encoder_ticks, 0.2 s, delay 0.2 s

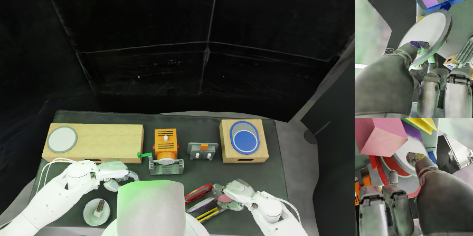R joints -55 -70 119 121 -117 -4 26, 269 -226 132, -1 47 -88, -92 -36 -18, 31, tips -49 -75 198, -46 -114 198, -26 -78 97, -6 -80 91, 13 -87 80. L joints 11 -67 64 119 -102 21 23, 285 118 188, -34 -55 -76, 85 -53 0, 4, tips -39 89 189, -40 101 189, -25 78 97, -4 81 92, 15 85 82. Camera 48 -43 1220, 48 0 -88, 4 -100 2
1418,1249,3400,3429,722,2003,2339,31,-49,-75,198,-46,-114,198,-26,-78,97,-6,-80,91,13,-87,80,2168,1284,2774,3399,883,2288,2313,4,-39,89,189,-40,101,189,-25,78,97,-4,81,92,15,85,82

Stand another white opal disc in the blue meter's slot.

1418,1249,3400,3429,722,2003,2339,33,-48,-75,198,-46,-114,198,-26,-78,97,-6,-80,91,13,-87,80,2166,1303,2753,3375,853,2273,2327,0,-39,89,189,-40,101,189,-25,78,97,-4,81,92,15,85,82
